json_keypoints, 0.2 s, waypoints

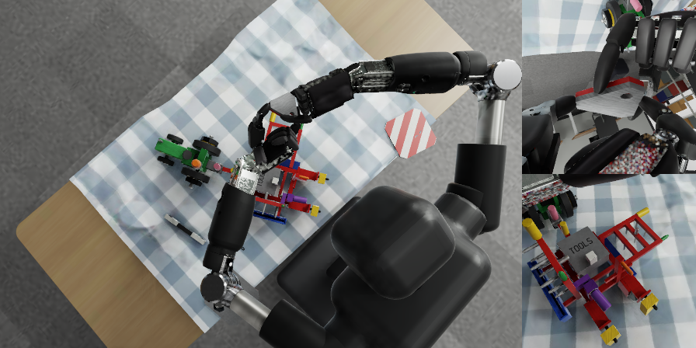R 414 -96 304, 58 53 -62, -36 85 39, 61, tips 15 7 146, -2 90 141, -2 40 81, -17 39 79, -33 39 78. L 420 -81 300, 52 -73 44, -65 -67 -35, 61, tips 8 7 147, 22 92 138, 14 40 79, 28 40 75, 44 41 72. Camera 292 112 1104, 7 -7 -99, -70 -72 0
{"right": {"points": [344.7, -159.5, 378.3, 428.5, -129.8, 288.1, 399.5, -61.5, 319.8], "thumb": [14.9, 6.7, 146.5], "index": [-2.3, 90.4, 141.0], "middle": [-2.1, 39.9, 81.3], "ring": [-16.7, 38.9, 79.2], "little": [-33.1, 39.3, 78.4]}, "left": {"points": [357.8, 7.0, 247.6, 394.1, -108.1, 286.0, 446.7, -53.5, 314.4], "thumb": [7.8, 7.4, 147.1], "index": [22.3, 91.9, 137.9], "middle": [13.7, 40.4, 79.0], "ring": [28.0, 39.8, 75.2], "little": [44.2, 40.5, 72.0]}}

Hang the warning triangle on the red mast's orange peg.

{"right": {"points": [344.4, -158.7, 379.2, 432.1, -139.1, 284.6, 395.9, -52.3, 324.0], "thumb": [14.5, 0.7, 146.0], "index": [-2.7, 96.2, 140.8]}, "left": {"points": [357.7, 7.0, 247.4, 399.2, -102.8, 288.6, 441.5, -59.0, 311.4], "thumb": [7.8, 7.3, 147.1]}}
